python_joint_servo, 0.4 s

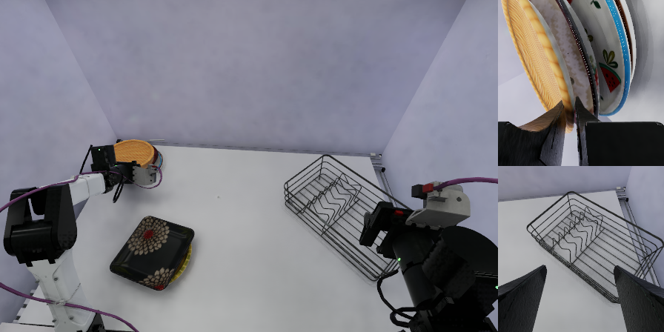R joints -2 36 67 -44 3 3, 213 -321 360, 97 -10 -22, -11 -99 -4, 71. L joints 11 118 78 1 8 99, 549 432 76, 78 2 -63, -63 1 -78, 8. Camera -71 -63 800, 68 3 -74, 6 -100 1
right.servo_j([-0.040, 0.623, 1.170, -0.769, 0.056, 0.056])
right.gripper.move(0.071)
left.servo_j([0.189, 2.059, 1.354, 0.016, 0.137, 1.720])
left.gripper.move(0.008)

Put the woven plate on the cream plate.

right.servo_j([-0.308, 1.221, 1.373, -0.885, -0.061, -0.461])
right.gripper.move(0.045)
left.servo_j([0.187, 2.027, 1.331, 0.004, 0.129, 1.713])
left.gripper.move(0.021)
